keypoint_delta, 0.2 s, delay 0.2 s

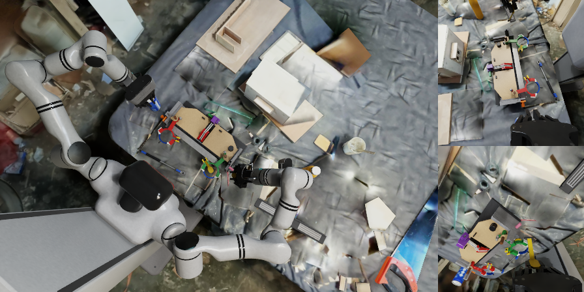R 57 1110 81, -54 84 9, 4 13 -99, 21. L -250 1029 343, 24 96 -13, -72 9 -69, 13. Camera 1321, 0 98 17, 100 0 0

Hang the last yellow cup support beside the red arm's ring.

R466486522482488479479482521 L477501520506498497503499511
